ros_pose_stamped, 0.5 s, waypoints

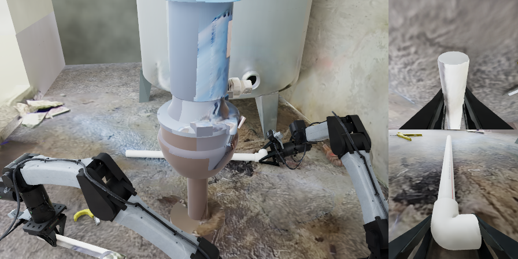R 548 -90 18, 22 89 -39, 97 -22 5, 55. L 202 643 42, -7 -13 -99, 89 -46 0, 25. Camera -447 335 748, 86 -12 -50, -14 -99 0
right_pose: {position: {x: 0.5476, y: -0.0904, z: 0.0184}, orientation: {x: -0.641, y: -0.533, z: -0.445, w: 0.327}}
right_gripper: {position: 0.0552}
left_pose: {position: {x: 0.2018, y: 0.6425, z: 0.0424}, orientation: {x: 0.851, y: 0.520, z: -0.064, w: 0.040}}
left_gripper: {position: 0.0251}

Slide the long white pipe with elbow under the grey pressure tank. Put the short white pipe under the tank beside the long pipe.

right_pose: {position: {x: 0.5549, y: -0.0695, z: 0.0530}, orientation: {x: -0.768, y: -0.356, z: -0.477, w: 0.238}}
right_gripper: {position: 0.0139}
left_pose: {position: {x: 0.2734, y: 0.6213, z: 0.1206}, orientation: {x: 0.776, y: 0.587, z: 0.133, w: 0.190}}
left_gripper: {position: 0.0000}
